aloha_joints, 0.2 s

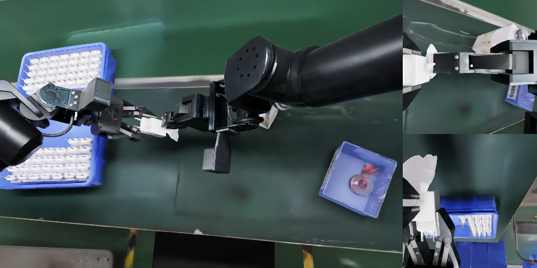R joints 79 -143 -37 -109 23 -12 -19, 347 -3 180, 0 87 -50, 0 50 87, 9. L joints -23 46 -44 -131 11 54 -54, 337 48 177, 1 -67 -74, -100 -1 0, 36. Camera 160 -194 715, 28 20 -94, 5 -98 -19
[-0.396, 0.802, -0.760, -2.289, 0.194, 0.949, -0.943, 0.34, 1.385, -2.492, -0.651, -1.899, 0.401, -0.218, -0.334, 0.09]

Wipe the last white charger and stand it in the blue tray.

[-0.397, 0.802, -0.760, -2.286, 0.198, 0.944, -0.950, 0.00, 1.386, -2.500, -0.658, -1.881, 0.393, -0.225, -0.338, 0.00]
